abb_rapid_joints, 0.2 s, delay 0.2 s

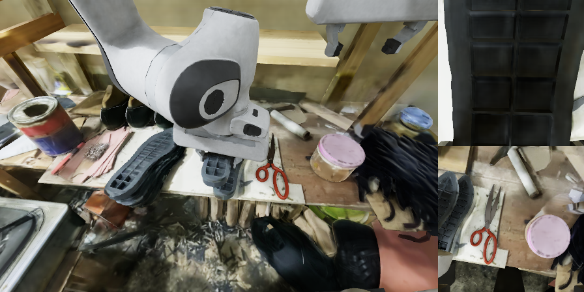R joints 0 -39 1 -158 0 120 44, 334 -224 329, 2 -1 -100, 4 -100 1, 78. L joints -20 10 -15 -153 9 157 17, 315 -4 91, -7 7 -100, -26 -96 -5, 55. Camera 39 7 437, 68 -3 -74, -4 -100 0
T_ROB_R: MoveAbsJ [0.0,-38.8,1.1,-158.0,0.2,120.4,43.9], vmax, fine, tool0;
T_ROB_R: g_MoveTo 78.0;
T_ROB_L: MoveAbsJ [-20.3,10.0,-14.9,-153.3,9.1,157.1,16.6], vmax, fine, tool0;
T_ROB_L: g_MoveTo 55.2;

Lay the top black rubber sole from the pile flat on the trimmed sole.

T_ROB_L: MoveAbsJ [-23.1,17.1,-12.6,-148.5,12.9,159.9,12.2], vmax, fine, tool0;
T_ROB_L: g_MoveTo 15.4;
